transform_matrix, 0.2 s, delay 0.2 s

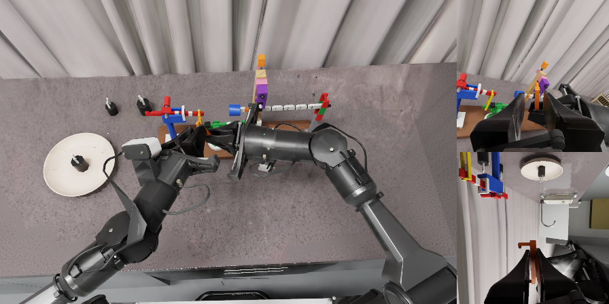R 318 34 294, 29 92 -26, -95 30 -3, 5. L 306 62 324, 89 -40 -20, -27 -84 48, 23. Camera 2 9 852, 45 -1 -89, -3 -100 0
right matrix: -0.050 -0.955 0.293 0.318 -0.256 0.295 0.920 0.034 -0.965 -0.029 -0.259 0.294; gripper: 0.005
left matrix: 0.359 -0.268 0.894 0.306 0.374 -0.836 -0.401 0.062 0.855 0.478 -0.200 0.324; gripper: 0.023

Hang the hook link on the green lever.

right gripper: 0.000
left matrix: 0.365 -0.275 0.890 0.311 0.388 -0.824 -0.413 0.057 0.846 0.496 -0.194 0.324; gripper: 0.024
